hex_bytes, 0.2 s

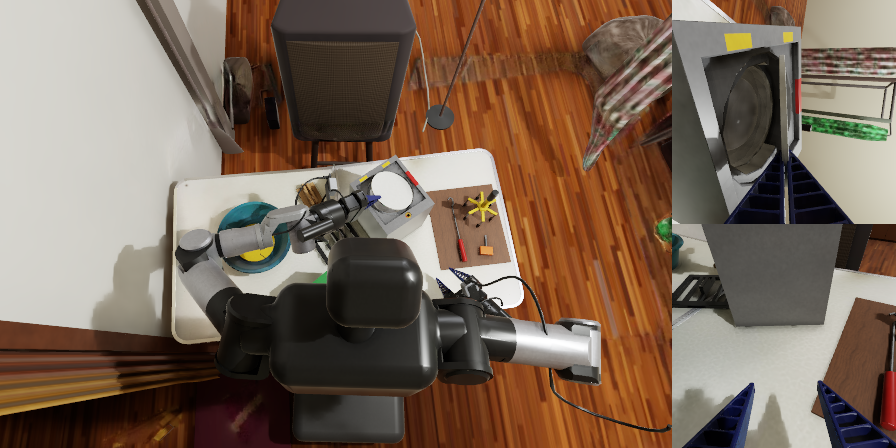R 343 1289 246, -53 39 75, 81 -1 58, 54. L 118 1127 451, 77 39 51, 33 -92 20, 5. Camera 1403, -1 95 31, 100 1 0

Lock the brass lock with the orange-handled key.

77191C7C970B7FF86B7707FB7F37E57F68017E6FFF
